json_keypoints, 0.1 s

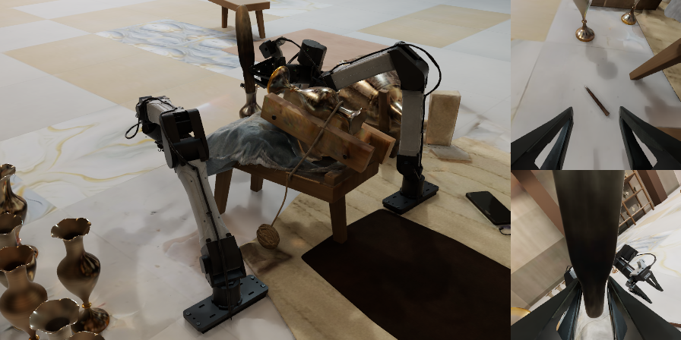R 370 -35 383, 30 94 17, 80 -15 -59, 37. L 488 104 130, 5 -71 -70, -98 -17 9, 64. Camera -745 899 851, 67 -57 -47, -65 -76 0
{"right": {"points": [333.9, -147.5, 362.5, 347.3, -30.8, 400.0, 392.8, -39.2, 366.5]}, "left": {"points": [481.6, 189.3, 214.0, 446.9, 96.8, 134.0, 529.3, 110.8, 126.0]}}

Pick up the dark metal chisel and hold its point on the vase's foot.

{"right": {"points": [334.0, -147.5, 362.4, 362.1, -33.5, 389.2, 378.0, -36.4, 377.5]}, "left": {"points": [481.6, 178.7, 185.3, 443.2, 100.4, 92.7, 526.6, 112.7, 86.2]}}
